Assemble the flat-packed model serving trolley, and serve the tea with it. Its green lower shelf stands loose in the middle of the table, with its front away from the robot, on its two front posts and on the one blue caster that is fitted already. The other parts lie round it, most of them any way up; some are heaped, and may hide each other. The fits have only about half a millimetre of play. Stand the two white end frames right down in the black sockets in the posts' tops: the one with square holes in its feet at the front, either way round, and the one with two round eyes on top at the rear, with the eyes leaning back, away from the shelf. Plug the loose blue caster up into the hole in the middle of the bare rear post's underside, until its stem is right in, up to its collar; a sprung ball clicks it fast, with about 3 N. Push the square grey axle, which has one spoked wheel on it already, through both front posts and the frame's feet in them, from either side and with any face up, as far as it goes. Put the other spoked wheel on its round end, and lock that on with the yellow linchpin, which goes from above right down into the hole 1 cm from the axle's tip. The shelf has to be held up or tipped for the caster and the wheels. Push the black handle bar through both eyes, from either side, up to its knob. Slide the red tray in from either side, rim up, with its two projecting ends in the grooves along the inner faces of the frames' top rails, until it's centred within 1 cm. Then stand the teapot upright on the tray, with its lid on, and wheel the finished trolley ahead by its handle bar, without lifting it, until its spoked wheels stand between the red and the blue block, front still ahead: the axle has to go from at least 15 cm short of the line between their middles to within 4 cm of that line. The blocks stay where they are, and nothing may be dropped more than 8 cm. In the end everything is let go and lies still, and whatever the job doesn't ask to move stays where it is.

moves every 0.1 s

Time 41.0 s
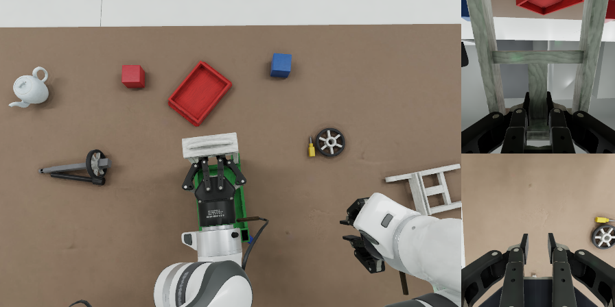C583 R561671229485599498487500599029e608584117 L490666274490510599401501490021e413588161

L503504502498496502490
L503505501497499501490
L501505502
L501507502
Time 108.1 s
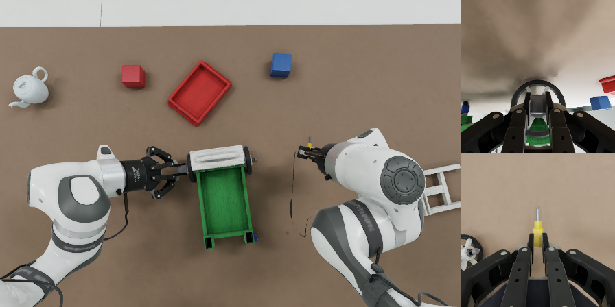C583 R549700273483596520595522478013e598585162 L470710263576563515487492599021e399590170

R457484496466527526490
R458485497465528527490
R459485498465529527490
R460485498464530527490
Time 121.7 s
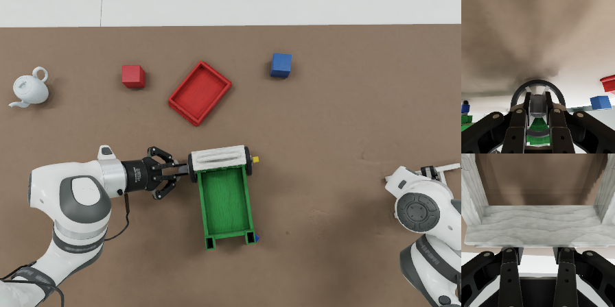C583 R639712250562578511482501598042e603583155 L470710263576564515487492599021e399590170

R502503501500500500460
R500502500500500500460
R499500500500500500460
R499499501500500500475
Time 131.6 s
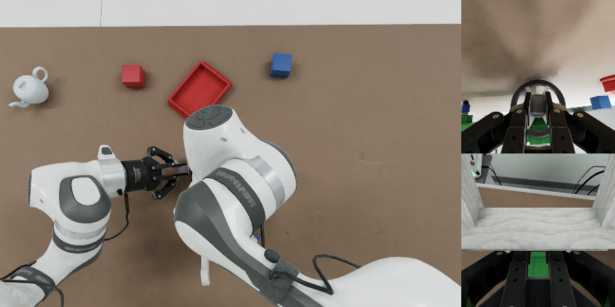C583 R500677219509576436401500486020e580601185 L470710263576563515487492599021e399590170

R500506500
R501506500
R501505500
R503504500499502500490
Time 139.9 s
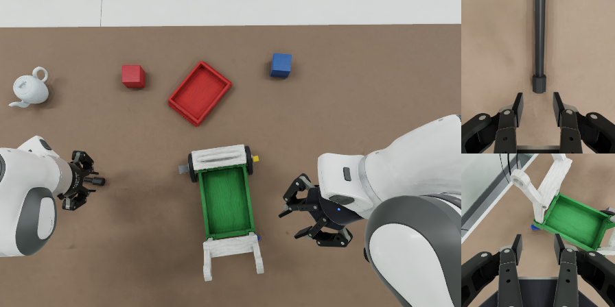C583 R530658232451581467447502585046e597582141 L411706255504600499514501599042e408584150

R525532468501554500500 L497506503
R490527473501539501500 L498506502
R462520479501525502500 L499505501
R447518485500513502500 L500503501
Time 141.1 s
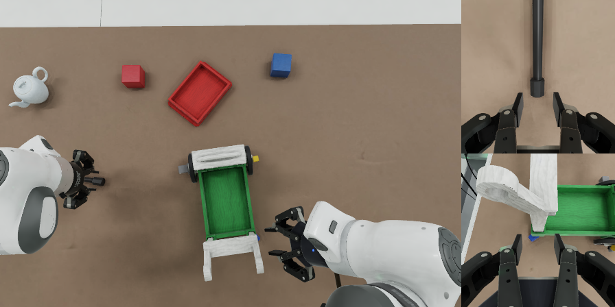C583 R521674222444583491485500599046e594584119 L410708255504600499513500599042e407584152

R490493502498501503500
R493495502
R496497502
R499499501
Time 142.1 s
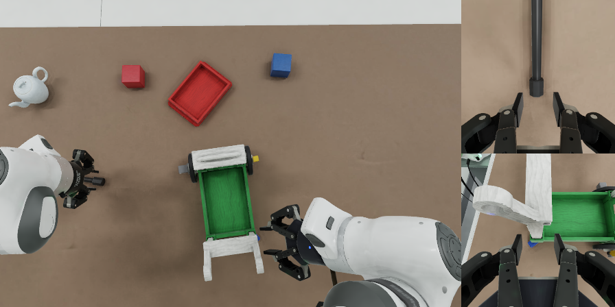C583 R518673223442581490485501599046e595583122 L410708256503600500513500599042e407584152

R488512495501501499500 L501518499
R484518495 L502526499
R483524495 L503533499
R488524495 L504531499
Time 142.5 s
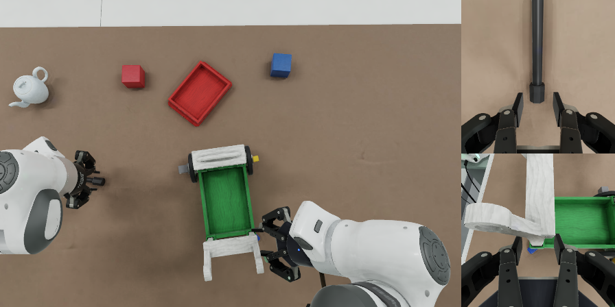C583 R514675222442581491485501599046e595583123 L410712256501600500513500599042e405584154

R492521497 L504527499500499497500
R497515498 L504519500500499497500
R499510499 L503513500
R501507499 L501509499
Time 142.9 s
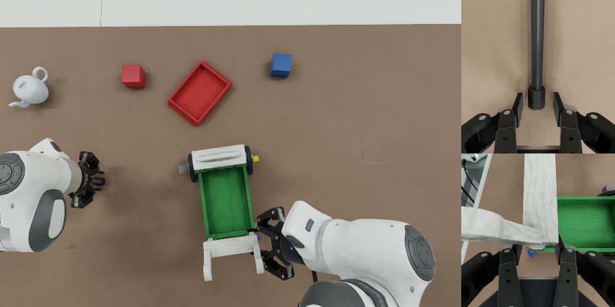C583 R512679222442581490486502599046e594583125 L411716256503600500512500599042e403585157

R501505498 L501508499
R501505498 L501508499
R501505498 L501507499
R501505498502500499460 L501506499499500499460
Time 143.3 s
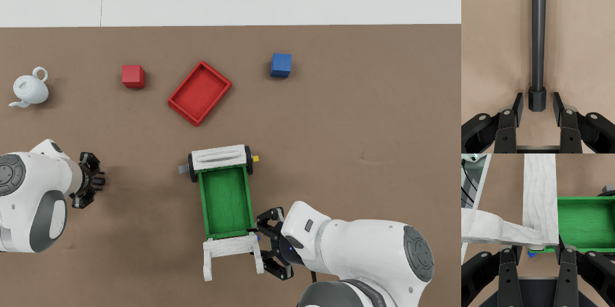C583 R512679222442581491486501599045e594583125 L411717255503600500512499599042e403585157

R502504499501500499460 L501504500500500499460
R502502499501500499460 L501502501500500499460
R503500500501500499471 L500500501500500500475
R503499500501500500477 L500500500500501500478
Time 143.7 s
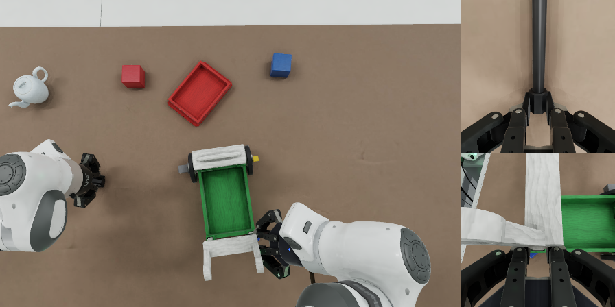C583 R512680221443582491486501599023e594583125 L411718255504600500512500599023e402585158

R503499500501500500477 L500500500500501500478
R503499500501500500477 L500500500500500500478
R503499500
R503499500
R503499500
R502500500
L500490500
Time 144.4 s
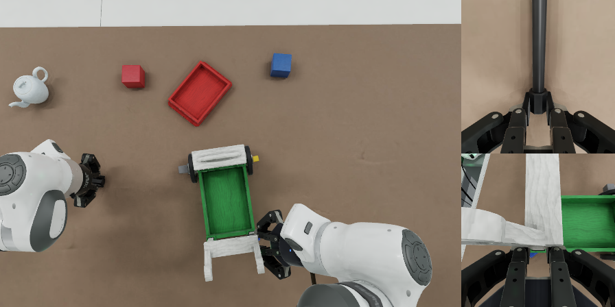C583 R512680221443582492486500599023e594583125 L411718255504600500512499599022e402585158

L500482500
L500481500
L500476499
L500473497
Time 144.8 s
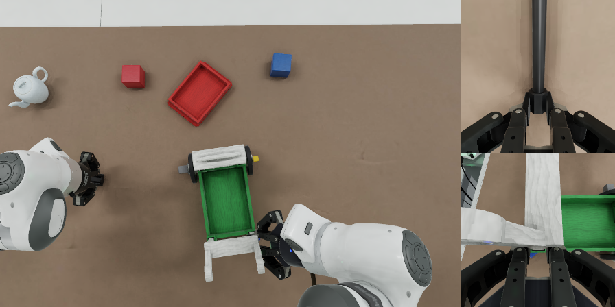C583 R512680221443582492486500599023e594583124 L411716256503600501512499599022e402585157

L501471496
L501471496
L502473495
L502475495
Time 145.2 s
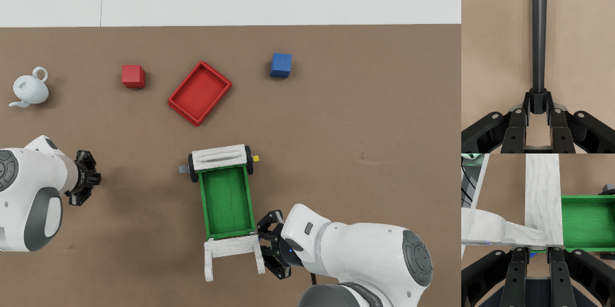C583 R512680221443582492486500599023e594583124 L410711257502600501512499599022e405585155

L503476495
L503477495
L503479495
L503482495
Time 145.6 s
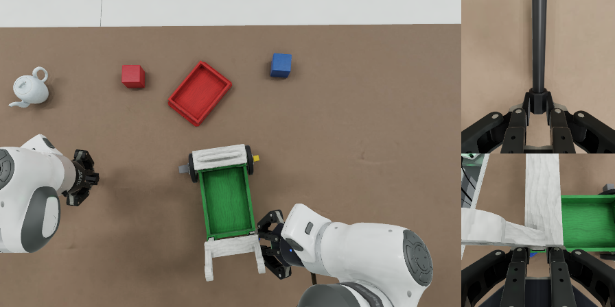C583 R512680221443582492486500599023e594583124 L410709257502600500512499599022e406584153

L503484495
L503486495
L503486495
L502487496
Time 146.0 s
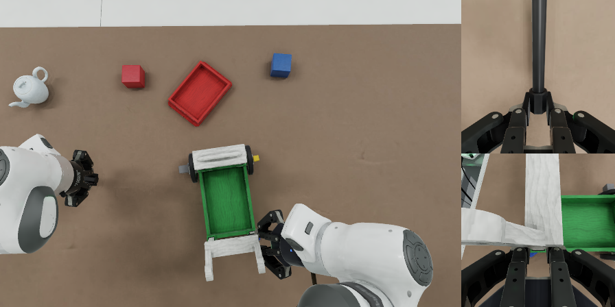C583 R512680221443582492486500599023e594583124 L410707256503600500512500599022e407584152

L502490497
L502495498
L503500498
L502503499
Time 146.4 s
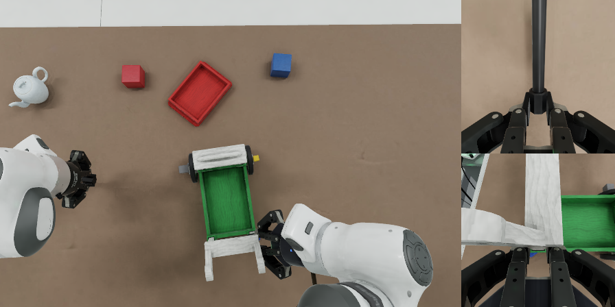C583 R512680221443582492486500599023e594583124 L411704256503600500512499599022e409584149

L501505499
L500505499
L500505499
L501504500
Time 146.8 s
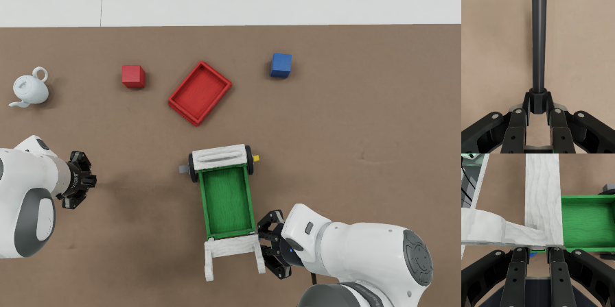C583 R512680221443582492486500599023e594583124 L411704255503600500512500599022e409584149

L501503501
L501502502
L501502503
L501502503
L501502503
L501501503
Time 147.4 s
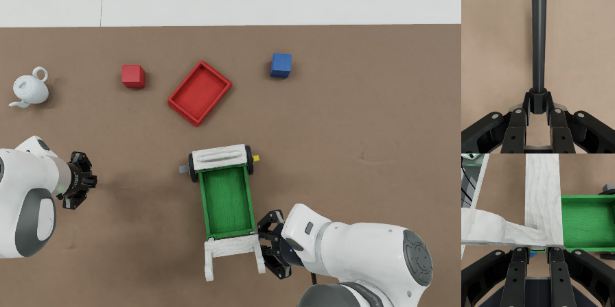C583 R512680221443582492486500599023e594583124 L411705255503600500512500599022e409584149

L501500502
hold
hold
hold
L506490491500516500490
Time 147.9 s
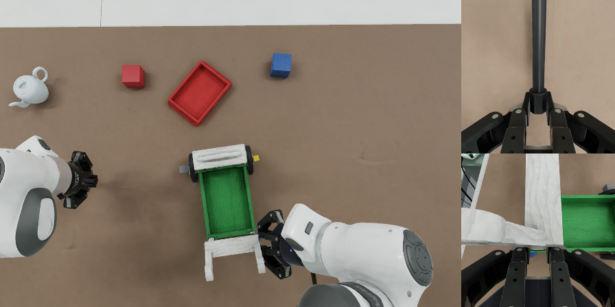C583 R512680221443582492486500599023e594583124 L411705255504600500514499599022e409584149

L512481481501532500490
L517471471501544501490
L517464462502549502490
L515460456503551504490
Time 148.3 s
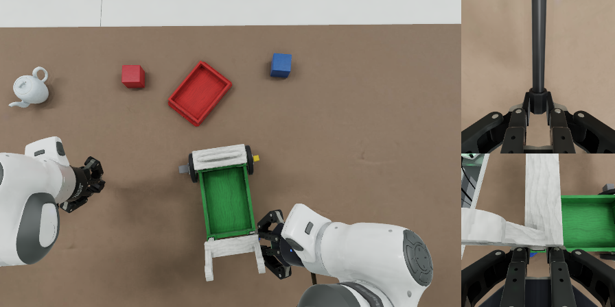C583 R512680221443582492486500599023e594583124 L418700251507600499555497584022e412584143

L514460453504551504490
L513461452504551504490
L513463452504551504490
L513465453503551503490
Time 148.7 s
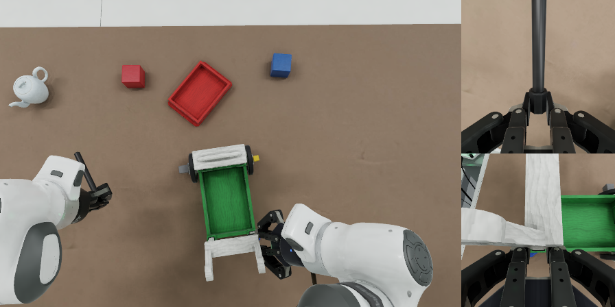C583 R512680221443582492486500599023e594583124 L424689240505600499590496543022e417584127

L513467454503551503490
L513467455503551502490
L514468456503551502490
L514468456503551502490
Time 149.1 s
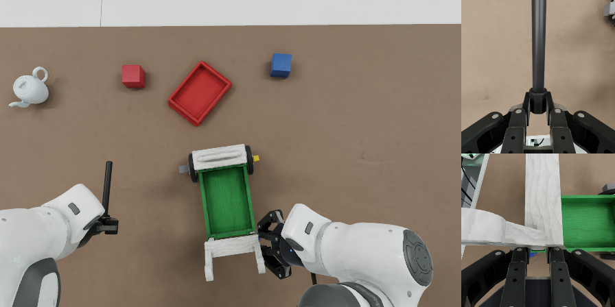C583 R512680221443582492486500599023e594583124 L431679230505600499599495489022e416586114

L513468456503552502490
L512469456503552503490
L510469456503552503490
L508469457504551504490
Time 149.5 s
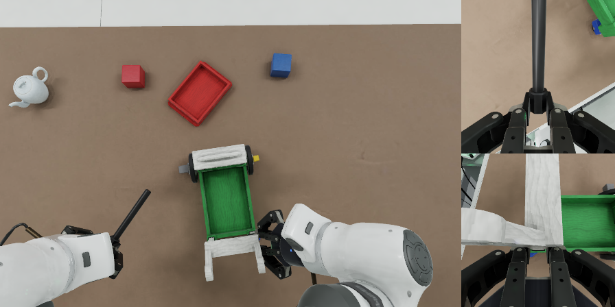C583 R512680221443582492486500599023e594583124 L439670219507600498579493439022e410589103

L506469458504551505490
L506469459505551505490e466515468
L507469461505552506490e464514473
L515473469504543505490
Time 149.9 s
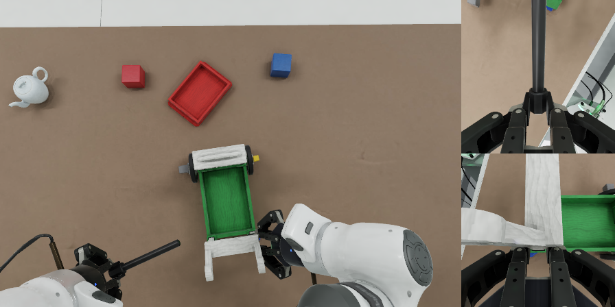C583 R512680221443582492486500599023e594583124 L445662208507600499536496407022e402592096

L523477478504533505490
L514485488503519506490
L503491495502510506490
L494496499501504507490
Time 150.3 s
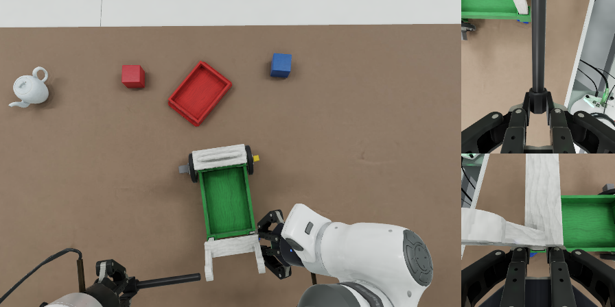C583 R512680221443582492486500599023e594583124 L453657204508600500515498401022e397592095

L490498501501502507490
L489498502501501507490
L489498502501501506490
L492498502501500505490
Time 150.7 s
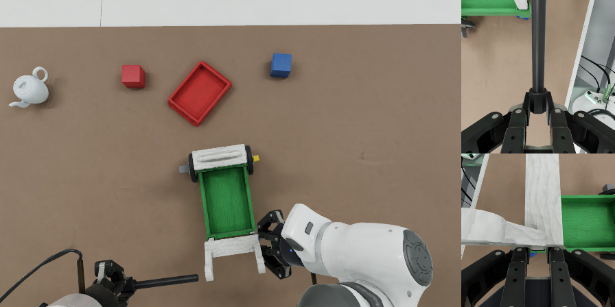C583 R512680221443582492486500599023e594583124 L451657204505600500514499401022e397593095

L495498502500500503490
L497499501
L498500502
hold
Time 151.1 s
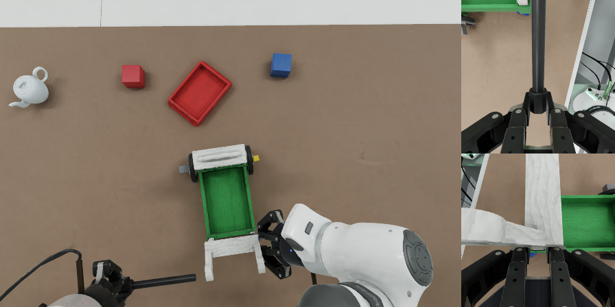C583 R512680221443582492486500599023e594583124 L450657204502600500514500401022e397592095

hold
hold
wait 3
L503500500
L506500500500500501490
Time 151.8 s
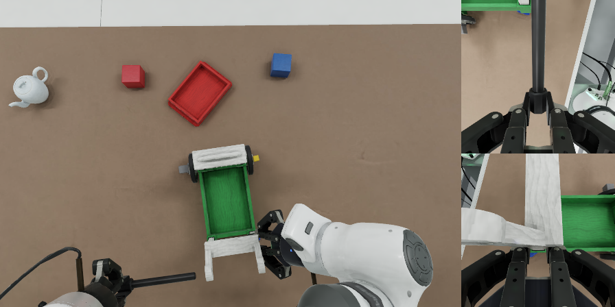C583 R512680221443582492486500599023e594583124 L450657204502600500514500401022e398592095

L508501500
L510501501499500502490
L510502502
L510502502
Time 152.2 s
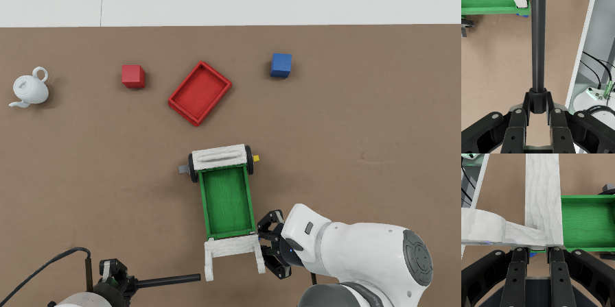C583 R512680221443582492486500599023e594583124 L452657204501600500512500401022e398591096

L507501502
L504501502
L502500501
hold
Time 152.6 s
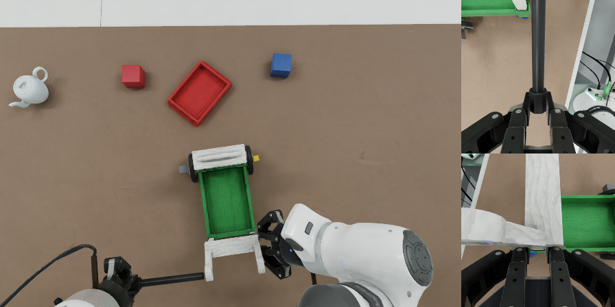C583 R512680221443582492486500599023e594583124 L454657205500600499512499401022e399591098

hold
hold
hold
hold
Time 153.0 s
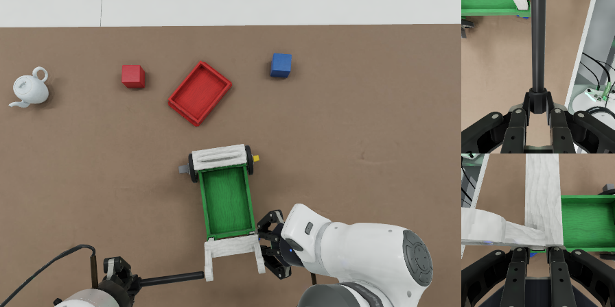C583 R512680221443582492486500599023e594583124 L454657205500600499514499401022e399591098

L503500500
L505500501
L507500501
L509500502
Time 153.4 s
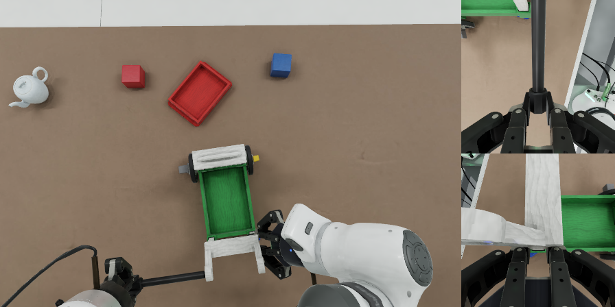C583 R512680221443582492486500599023e594583124 L455657205500600499514499401022e399591098

L507501502
L505501502
L507501502
L509500502
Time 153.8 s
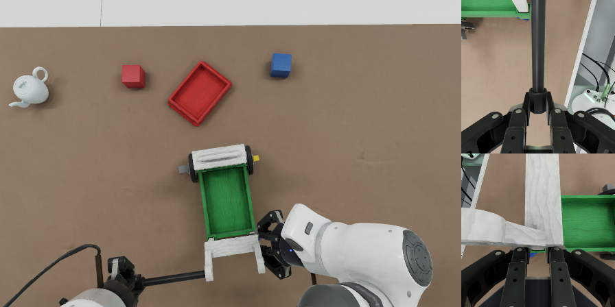C583 R512680221443582492486500599023e594583124 L455657205500600499514499401022e400590099

L511500502
L513500502
L514501503
L513501503
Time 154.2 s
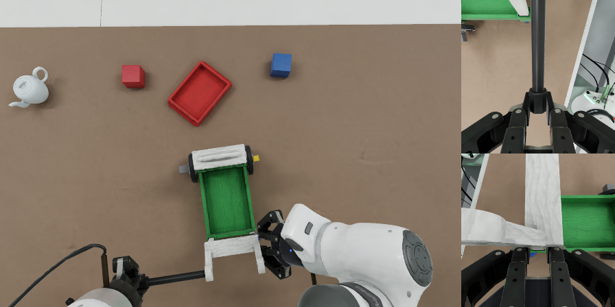C583 R512680221443582492486500599023e594583124 L458657205499600499514499401022e400590100

L513501503
L514501503
L513501502
L514501502
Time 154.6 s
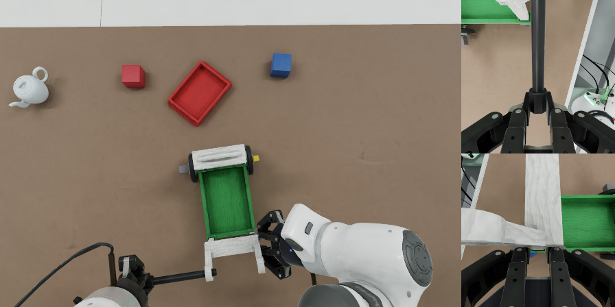C583 R512680221443582492486500599023e594583124 L460657206499600499514499401023e401589102

L514501502
L514501502
L514501502
L515501502
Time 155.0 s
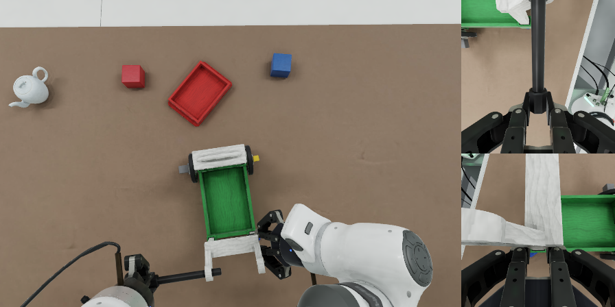C583 R512680221443582492486500599023e594583124 L462657206498600499514500401023e402588103

L514502502
L515502502
L516502502
L515501502
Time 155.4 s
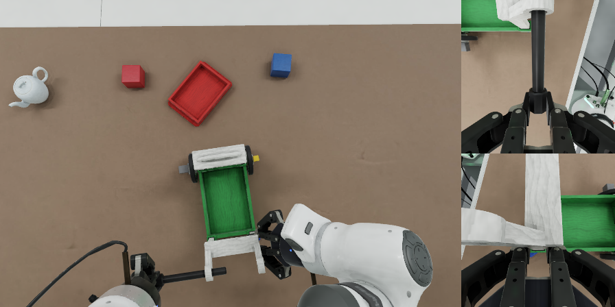C583 R512680221443582492486500599023e594583124 L465657206498600499514500401023e402588105

L515501502
L516501502
L515501502
L515501502
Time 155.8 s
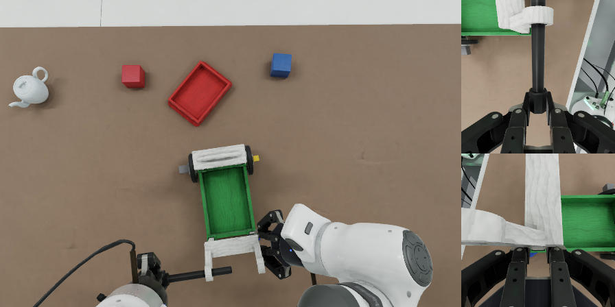C583 R512680221443582492486500599023e594583124 L467657207498600499514500401023e403587106

L515501502
L515501502
L515501502
L516501502
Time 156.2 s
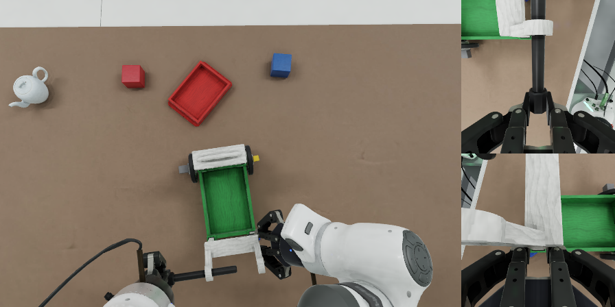C583 R512680221443582492486500599023e594583124 L470657207498600499514500401023e404587108

L515501502
L515501502
L516501502
L515501502
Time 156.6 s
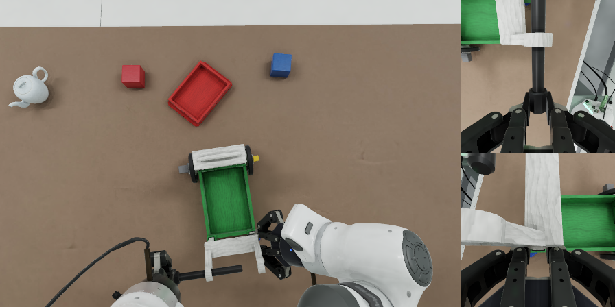C583 R512680221443582492486500599023e594583124 L472657207498600499514500401023e404586109

L515501502
L515501502
L514501502
L515501502
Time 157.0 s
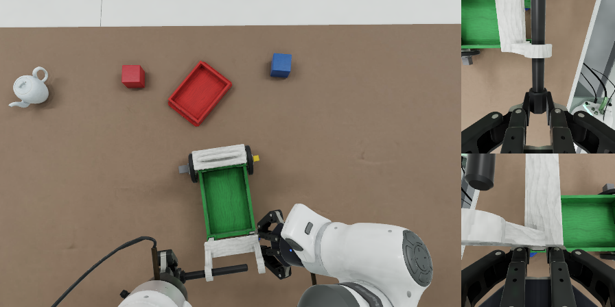C583 R512680221443582492486500599023e594583124 L475657208498600499514500401023e405586111

L515501503
L514501502
L512501502
L509500502
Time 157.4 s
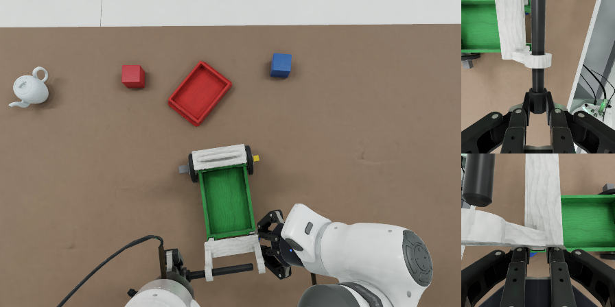C583 R512680221443582492486500599023e594583124 L477657208498600499514499401023e405585113

L507500501
L505500501
L507500501
L509500502
L512500502
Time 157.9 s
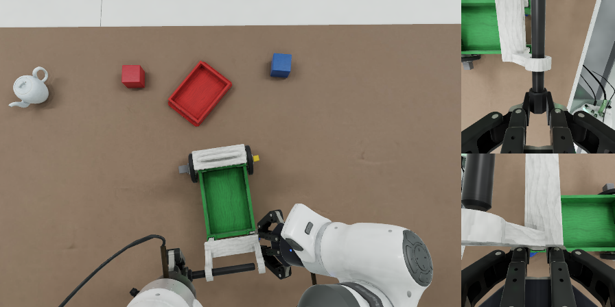C583 R512680221443582492486500599023e594583124 L478657208499600499514500401023e406585113

L513500502
L511500502
L508500501
L508500502
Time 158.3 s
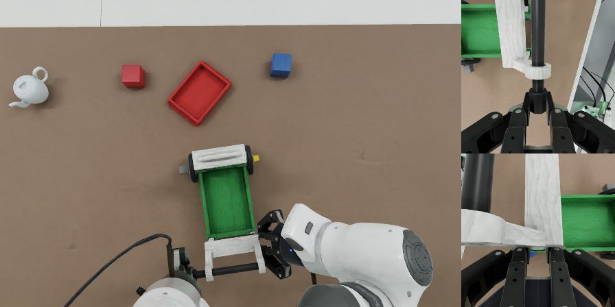C583 R512680221443582492486500599023e594583124 L480657209499600499514499401023e406585115

L510500502
L511500502
L514500502
L516501502
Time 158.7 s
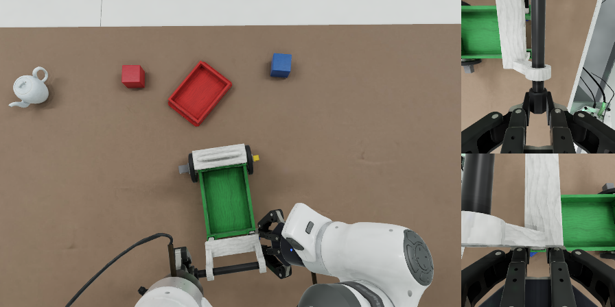C583 R512680221443582492487500599023e594583124 L481657209499600499514499401023e407585115

L516501502
L515501502
L513501502
L511501502
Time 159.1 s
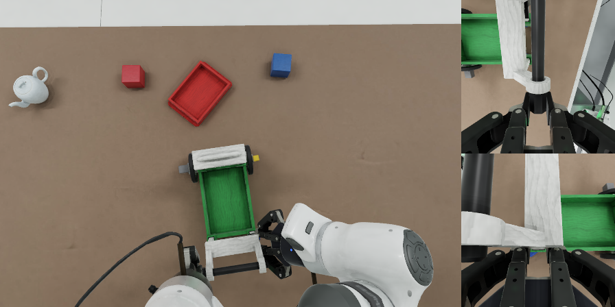C583 R512680221443582492486500599023e594583124 L485657209500600499514499401023e408584117

L512501502
L513501502
L514501502
L517501503
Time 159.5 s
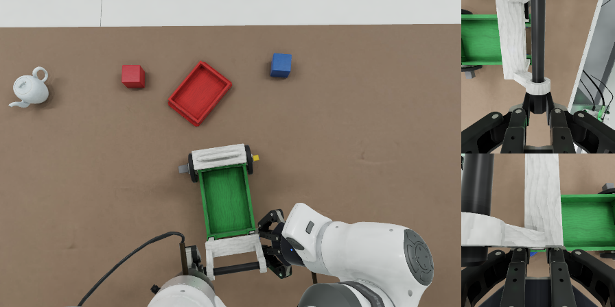C583 R513680222443582492486500599023e594583124 L485657209499600499514499401022e408584118

L520501503
R499499499 L521501503
R498499498 L520502503
R498499498 L500500500500500500490
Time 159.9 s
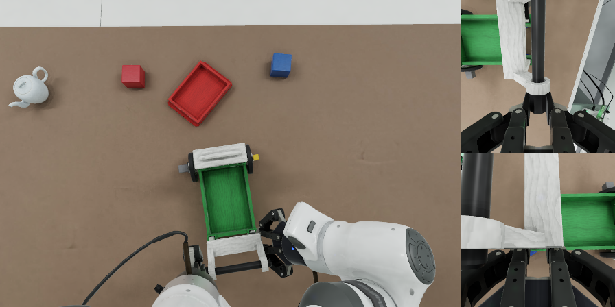C583 R513680222443581492487500599023e594583125 L486657210498600499515500401022e409584119

R497499497 L500500500
R497499497
R497499497
R499500499
R501500500
L500500500500500500515
L500500500500500500515
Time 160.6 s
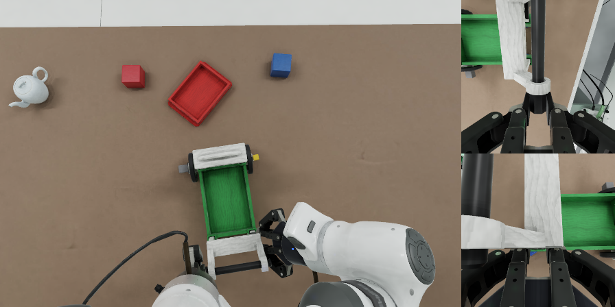C583 R513680222443581492486500599023e594583125 L486657210498600499515499401025e409584119

L500500500500500500515
L500500500500500500510
R502500502
R502500502
R502500502
R502500502
R502500502
R502500502
R502500502
R502500502 L500488500
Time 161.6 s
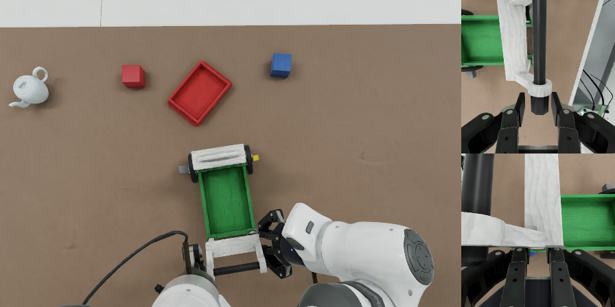C583 R513680221443582492486500599023e594583125 L486656210498600499515500401037e409584119

R502500502 L501476500
R502500502 L499454506501497499500
R502500502 L497437511501493499500
R502500502 L493434532502486497493
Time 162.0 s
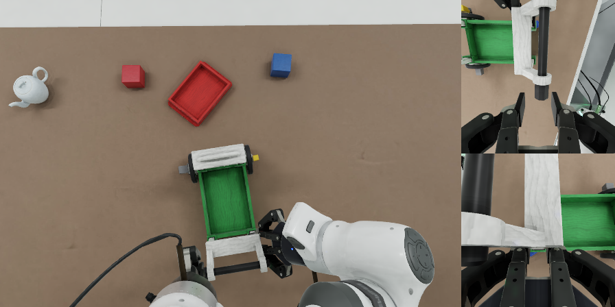C583 R513680222443581492486500599023e594583125 L486644212500600501519501402037e408584120

R502500501 L489438551502481496493
L486468570501482496493
L486497582499484497500
L487521587498488497500
